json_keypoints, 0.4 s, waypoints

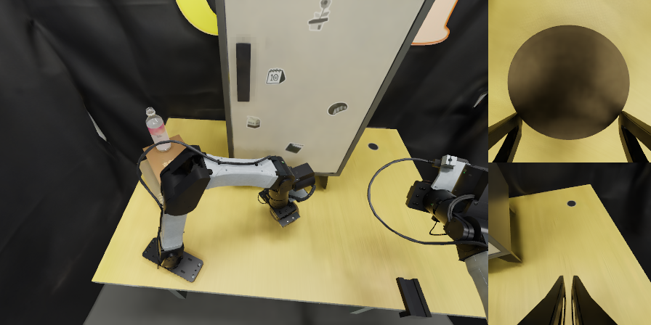R 367 -277 290, 82 8 -57, 10 -100 0, 9. L 266 45 76, 9 -8 -99, -60 -80 0, 93. Camera -111 1 781, 58 26 -77, 41 -91 0
{"right": {"points": [268.5, -286.5, 358.0, 365.2, -262.3, 289.6, 368.0, -291.6, 289.6]}, "left": {"points": [255.0, 54.4, 194.7, 232.4, 0.0, 75.8, 300.0, 90.7, 75.3]}}

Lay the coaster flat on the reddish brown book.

{"right": {"points": [268.5, -286.5, 358.0, 365.3, -262.3, 289.6, 368.1, -291.7, 289.6]}, "left": {"points": [177.0, 205.0, 243.3, 184.8, 143.5, 126.9, 213.6, 248.6, 124.4]}}
